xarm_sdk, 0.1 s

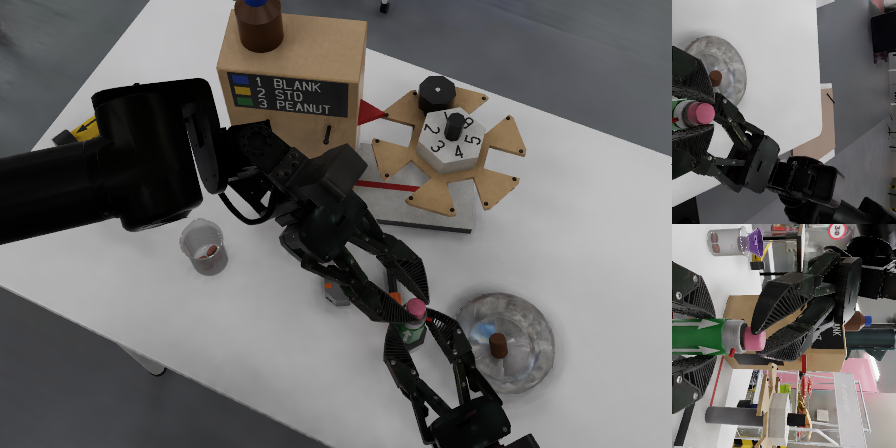R 398 17 103, 64 77 -1, 77 -64 1, 32. L 396 14 158, -11 -85 -52, -99 12 0, 21. Camera 158 -4 826, 39 19 -90, 43 -90 0
right.set_servo_cartesian([398.2, 16.8, 103.3, 143.4, -89.4, 86.9])
right.set_gripper_position(293)
left.set_servo_cartesian([396.2, 13.9, 158.0, 179.6, -58.7, -96.7])
left.set_gripper_position(192)

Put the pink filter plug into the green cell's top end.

right.set_gripper_position(178)
left.set_servo_cartesian([395.1, 14.6, 154.6, 179.5, -58.6, -96.6])
left.set_gripper_position(78)
